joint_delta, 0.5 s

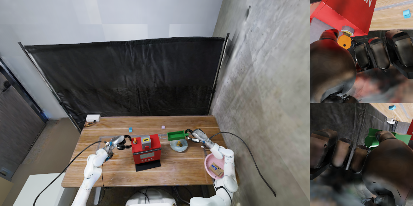R joints -22 -54 -26 -42 -47 71 -40, 605 -321 254, 36 79 -49, -71 -10 -69, 17, tips 6 -144 241, 6 -170 241, 13 -140 144, 30 -147 140, 45 -146 122. L joints 60 41 -8 -136 12 23 -44, 511 138 315, 11 -70 -71, 99 15 0, 34, tips -41 137 239, -41 180 239, -17 145 148, 0 151 137, 18 158 128. Camera -85 -9 1340, 71 -4 -71, -5 -100 1

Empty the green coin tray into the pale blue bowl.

R522489445494500488458483t500500500i500500500 L500500500500500500500499t500500500i500500500r500500500l500500500
